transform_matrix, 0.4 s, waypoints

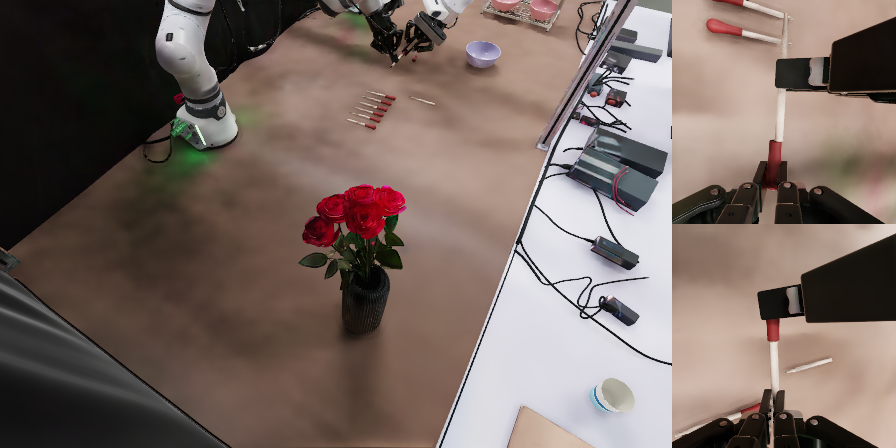R 393 20 121, 54 1 -84, 84 2 54, 5. L 403 102 113, -54 -11 -83, -83 -7 55, 12. Camera 847 -1140 869, -29 48 -83, 86 51 0
right matrix: -0.020 0.839 0.544 0.393 1.000 0.018 0.010 0.020 -0.002 0.544 -0.839 0.121; gripper: 0.005
left matrix: 0.116 -0.832 -0.542 0.403 -0.992 -0.067 -0.110 0.102 0.055 0.550 -0.833 0.113; gripper: 0.012

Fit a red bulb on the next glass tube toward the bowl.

right matrix: -0.015 0.840 0.542 0.392 1.000 0.011 0.009 0.020 0.002 0.542 -0.840 0.121; gripper: 0.000
left matrix: 0.115 -0.829 -0.547 0.402 -0.992 -0.063 -0.111 0.102 0.058 0.555 -0.830 0.115; gripper: 0.000
